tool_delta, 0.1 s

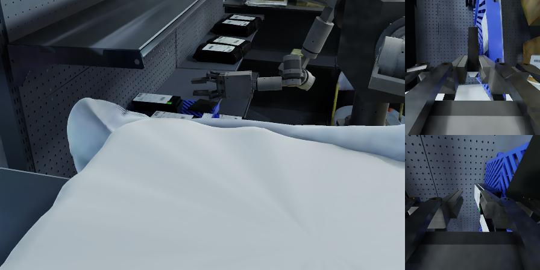R -24 588 1461, -98 11 17, 11 99 -2, 33. L -46 638 911, -79 8 61, 6 100 -6, 18. Base. Camera 712, 0 47 88, 100 0 0

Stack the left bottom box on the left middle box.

R503502498501500499503 L500488499500500500482 B500500500
